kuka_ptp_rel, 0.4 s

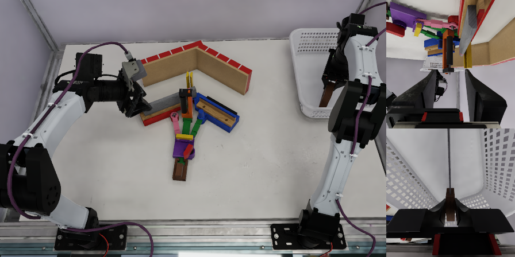R joints -15 132 123 -65 5 8, 460 -436 84, 24 -15 -96, -41 -91 4, 22. L joints -7 88 67 -28 48 41, 356 149 172, 34 -80 -50, 92 39 0, 52. Camera -177 -14 929, 50 3 -87, 0 -100 -3

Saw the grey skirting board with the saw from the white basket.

R: PTP_REL {A1 -0.14, A2 0.03, A3 -0.09, A4 0.05, A5 -0.29, A6 -0.07}
R: GRIP(0.0)
